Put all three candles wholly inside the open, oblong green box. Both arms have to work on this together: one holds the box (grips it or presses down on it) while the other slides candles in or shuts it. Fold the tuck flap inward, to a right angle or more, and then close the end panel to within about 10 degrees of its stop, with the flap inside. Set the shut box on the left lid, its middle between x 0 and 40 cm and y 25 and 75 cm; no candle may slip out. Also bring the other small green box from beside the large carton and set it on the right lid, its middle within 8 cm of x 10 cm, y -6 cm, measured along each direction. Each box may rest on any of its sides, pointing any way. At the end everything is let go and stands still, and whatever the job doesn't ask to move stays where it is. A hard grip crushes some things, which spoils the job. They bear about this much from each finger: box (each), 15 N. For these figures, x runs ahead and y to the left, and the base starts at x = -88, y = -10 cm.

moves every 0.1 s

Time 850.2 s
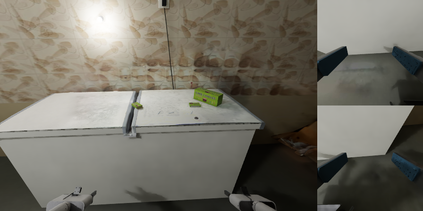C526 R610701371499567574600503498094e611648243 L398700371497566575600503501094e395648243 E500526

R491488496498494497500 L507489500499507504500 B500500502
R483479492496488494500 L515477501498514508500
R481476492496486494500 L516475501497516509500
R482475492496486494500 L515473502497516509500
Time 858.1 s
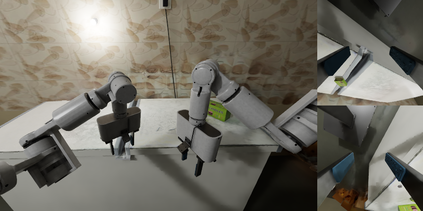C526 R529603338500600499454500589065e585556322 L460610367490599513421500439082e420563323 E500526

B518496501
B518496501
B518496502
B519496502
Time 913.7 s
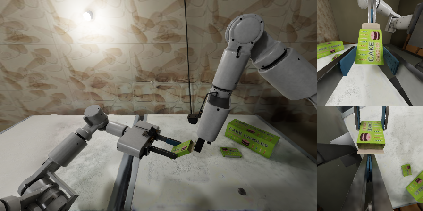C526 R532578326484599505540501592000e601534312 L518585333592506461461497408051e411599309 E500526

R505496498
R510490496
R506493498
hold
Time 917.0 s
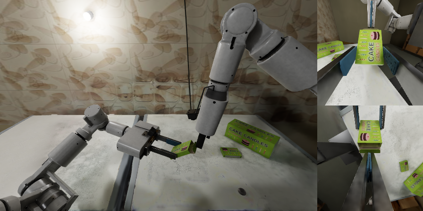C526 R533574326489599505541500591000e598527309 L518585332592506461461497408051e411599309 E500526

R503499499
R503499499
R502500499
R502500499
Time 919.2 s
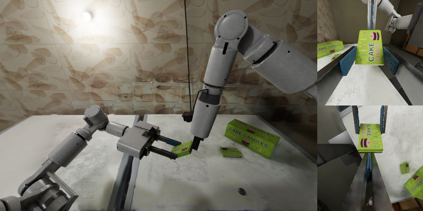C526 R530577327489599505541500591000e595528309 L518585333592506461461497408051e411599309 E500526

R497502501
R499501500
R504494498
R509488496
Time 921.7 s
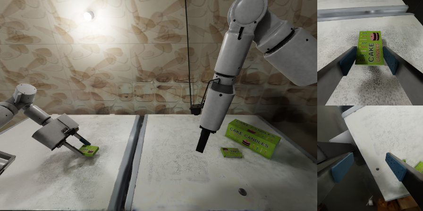C526 R534570326488599506541500591067e599525308 L416617366572569490486499401051e366568309 E500526

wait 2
R501501502e500501500
R503503507499498501500e504504502
R506506514499496502500e508507504
R510510521499496503500e512511505
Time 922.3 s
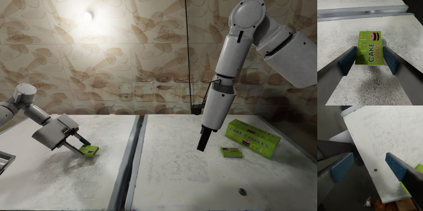C526 R536572330486599504537501593067e601527309 L416617366572569490486499401051e366568309 E500526

R514513526499495504500e516515506
R518517530500494504500e519518507
R523521534500493504500e520520506
R528526536500493503500e522522505
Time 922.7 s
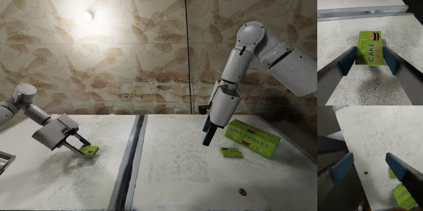C526 R544580344480598502526503597067e609535311 L416617366572569490486499401051e366568309 E500526

R532530535500493503500e523523504
R536533534501493503500e525524503
R540536533501493502500e525524501
R543538529501493501500e523524500
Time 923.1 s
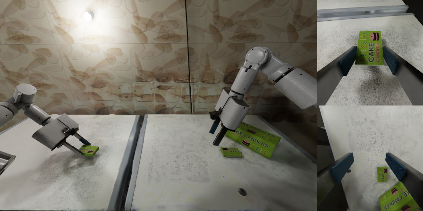C526 R560594358476597501513502599067e619545312 L416617366572569490486499401051e366568309 E500526

R544538524501494500500e522523499
R544537520501494499500e520521498
R541535515501494499500e518519497
R537532511500495499500e515516496
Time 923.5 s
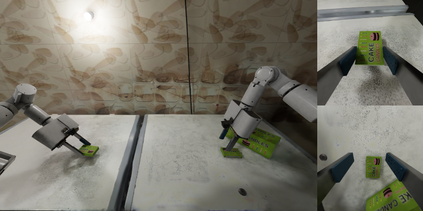C526 R578610367477597501503500600067e628554311 L416617366572569489486499401051e366568309 E500526

R531526507500496499500e511512497
R523519504500497499500e509509497
R513511502e504505499
R505504501e501502500
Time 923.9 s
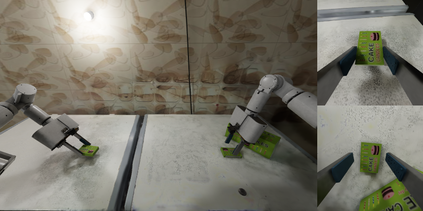C526 R586617368478598500499500600067e632557310 L416617366572569490486499401051e366568309 E500526

hold
hold
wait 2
R502504501500504500500 L500503500
R505508501500507500500 L500507500
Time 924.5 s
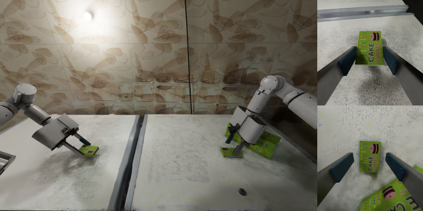C526 R587618369478598501504500600067e632558310 L416617366572569489486499401051e366568309 E500526

R505510500500505500500 L500507500
R503511500500503500500 L500508500
R501511500 L500508500
R500511500 L500508500
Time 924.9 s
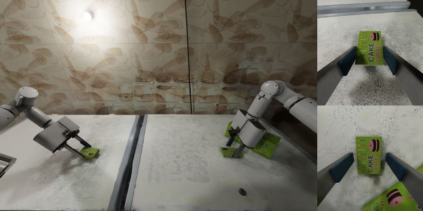C526 R588623369478598502508500600067e635561309 L416621366572569489486499401051e366570309 E500526

R500508500500500500495 L500507500
R500506500500500500495 L500506500e501509499
R500503500500500500495 L500503500500500500521e501508499
R500501500500500500495 L501501500500500500521
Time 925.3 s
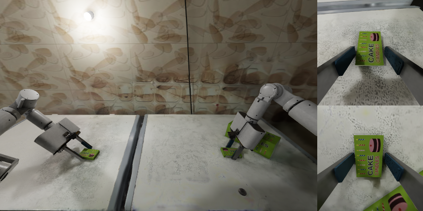C526 R588625369478598501507500600061e635562309 L416623366572569490486500401066e367572309 E500526

R500500500500500500495 L500500500500500500511
R500500500500501500495
R500500500500500500495
R500500500500500500495
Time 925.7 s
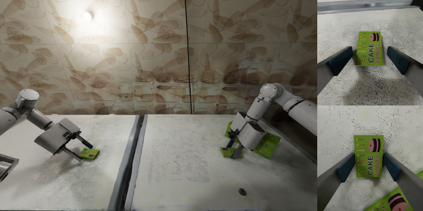C526 R588625369478598502508500600054e635562309 L416623366572569490486500401072e367572309 E500526

R500500500500501500495
R500500500500500500495
R500500500500500500495
R500500500500500500495
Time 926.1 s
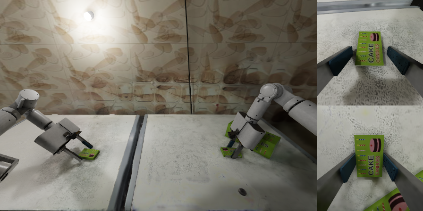C526 R588625369478598502508500600050e635562309 L416623366572569490486500401072e367572309 E500526

R500500500500500500495
R500500500500500500495
R495485499500500500508 L498480500
R491470499 L496461501
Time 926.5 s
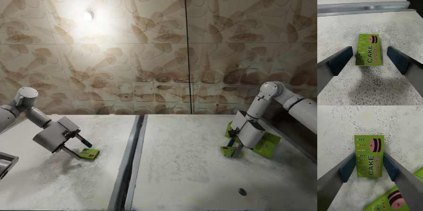C526 R587621369479598502508500600050e634560310 L415618366572569489486499401072e367569309 E500526

R484467500 L485459503
R477470499 L476463503502498500500
R486484499 L486478503500500500500
R497494499 L496493501e506489502
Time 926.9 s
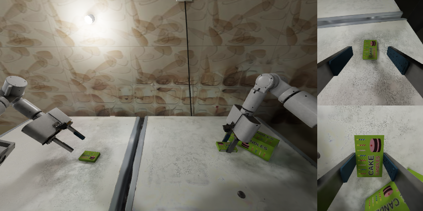C526 R577612369478598502508500600050e627553311 L405606368572569491487501401072e364557311 E500526

L500497501
Re497501501 L501498501e497504499
Re496505501 L500498501e493514497
Re492515503 L499498500e493524497
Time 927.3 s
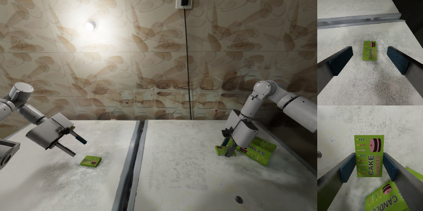C526 R578623373478598502508500600050e629560315 L407617372572569490486500401072e367563315 E500526

R500504500e492522503 L500504500e494529497
R500506500e493521503 L499506501e494528497
R500507500 L500505501e494528497
R502507496e494518502 Le493529497
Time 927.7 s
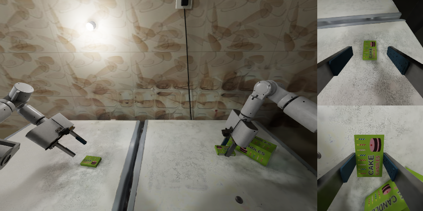C526 R578623373478597503509499600050e629561315 L407618372572569490486500401072e367563315 E500526

R501506496e492524503 Le493529497
R501506497 Le493529497
R502504498 Le493529497
R503507495 Le493529497
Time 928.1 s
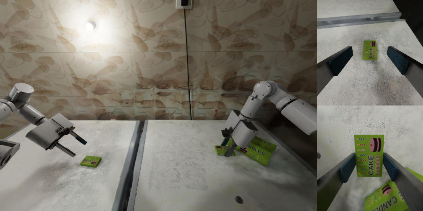C526 R578624373478597503508499600050e628565315 L407618372572569490486500401072e367563316 E500526

R502504497 Le493529497
R502503498 Le493529496
R501502499 Le493529496
Le493529496
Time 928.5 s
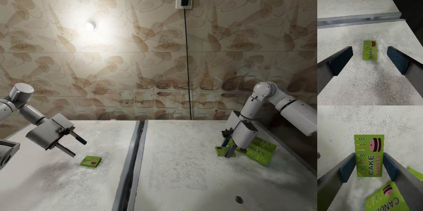C526 R579624373478598502509500600050e627566315 L407618372572569490486500401072e367563316 E500526

Le493529496
Le493529496
R491502501500501500500e493500503
R468505505499504500500e476501508
R439507507499507499500e454501513 L500498500e498505499
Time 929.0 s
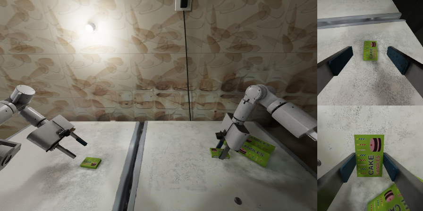C526 R568628375479598502514501599050e618568318 L405620373572569490486500401072e367563316 E500526

R415510504500509499500e439502513 Le498508499
R403512497500509500500e432502509 L500503500e498508499
R401512488500509500500e430501503 L500502500e498508499
R409510483501508500500e435503497 L500502500e499507499
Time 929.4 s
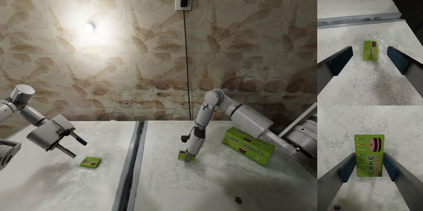C526 R528632372480598505529501596050e591567321 L405619373572569490486500401072e367563316 E500526

R428508482501506501500e449502494
R457505487501503500500e470501495
R484502494e488500498
R497500499
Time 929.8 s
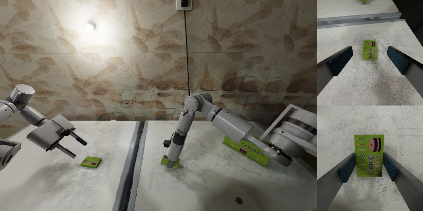C526 R512633368480598507533500594050e578567319 L405619373572569490486500401072e367563316 E500526

hold
hold
hold
R500505500
R500510500
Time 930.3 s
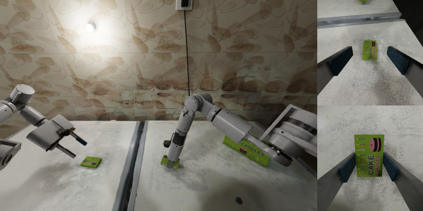C526 R512634368480598507533500594050e578568319 L405619373572569490486500401072e367563316 E500526

R500511500
R500510500
R500508500
R500507500
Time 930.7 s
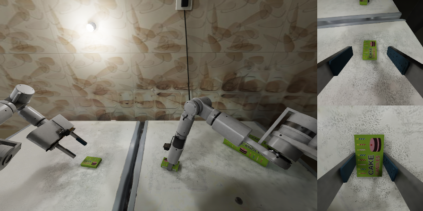C526 R512638368480598507534500594050e579570319 L405619373572569490486500401072e367563316 E500526

R500504500500500500521
R500501500500500500521
R500500500500500500512
hold
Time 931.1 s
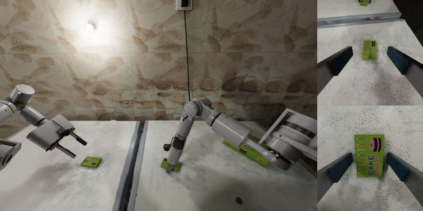C526 R512639368480598507534500594071e579570319 L405619373572569490486500401072e367563316 E500526

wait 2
R501482500
R501465500
R503459499
R507460498
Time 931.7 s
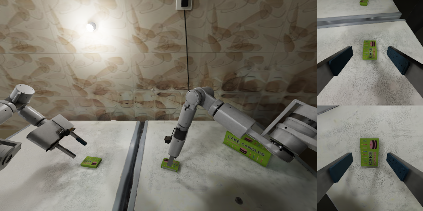C526 R513625368480598507533500594071e579563319 L405619373572569490486500401072e367563316 E500526

R505478499
R501495500
hold
hold
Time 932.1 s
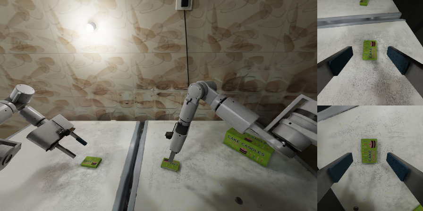C526 R514621368480598507533500594071e579560319 L405619373572569490486500401072e367563316 E500526

hold
hold
hold
hold
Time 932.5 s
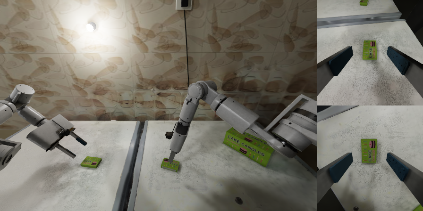C526 R514621368480598507533500594071e579560319 L405619373572569490486500401072e367563316 E500526

hold
hold
hold
hold
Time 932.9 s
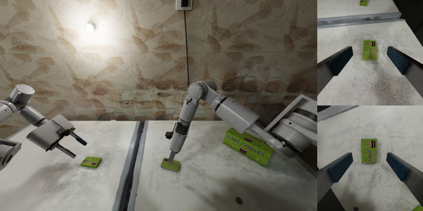C526 R514621368480598507533500594071e579560319 L405619373572569490486500401072e367563316 E500526

hold
hold
hold
hold
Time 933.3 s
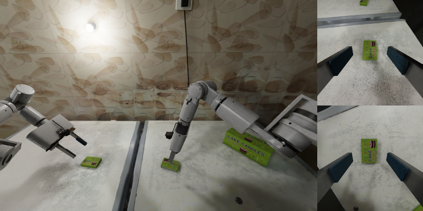C526 R514621368480598507533500594071e579560319 L405619373572569490486500401072e367563316 E500526

done
